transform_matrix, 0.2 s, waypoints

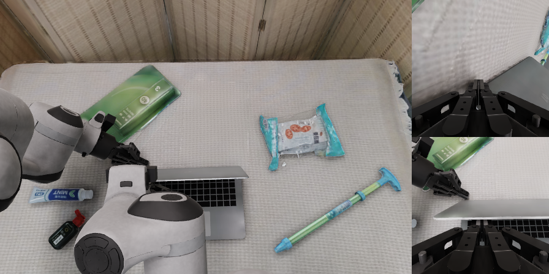R 324 123 186, 51 4 -86, 4 -100 -2, 1. L 439 189 24, -17 -75 -64, 10 -66 75, 1. Camera 152 -39 863, 41 4 -91, 2 -100 -3
right matrix: 0.861 0.040 0.507 0.324 0.024 -0.999 0.037 0.123 0.508 -0.020 -0.861 0.186; gripper: 0.001
left matrix: 0.980 0.103 -0.171 0.439 -0.062 -0.657 -0.751 0.189 -0.190 0.747 -0.637 0.024; gripper: 0.001

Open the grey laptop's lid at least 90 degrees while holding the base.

right matrix: 0.890 0.028 0.455 0.370 0.028 -1.000 0.008 0.113 0.455 0.005 -0.890 0.194; gripper: 0.000
left matrix: 0.975 0.116 -0.190 0.438 -0.069 -0.653 -0.754 0.187 -0.212 0.748 -0.629 0.023; gripper: 0.000
